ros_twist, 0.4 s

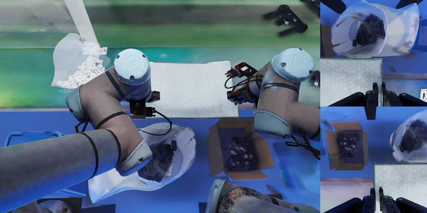R 390 -294 70, 20 0 -98, 0 100 0, 8. L 390 52 70, 21 1 -98, 0 100 1, 9. Camera 75 -2 727, 41 -2 -91, -2 -100 1

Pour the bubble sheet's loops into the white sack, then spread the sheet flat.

right_twist: {linear: {x: 0.056, y: -0.007, z: -0.016}, angular: {x: 0.00, y: 0.00, z: 0.00}}
right_gripper: {position: 0.000}
left_twist: {linear: {x: 0.055, y: -0.006, z: -0.014}, angular: {x: 0.00, y: 0.00, z: 0.00}}
left_gripper: {position: 0.000}
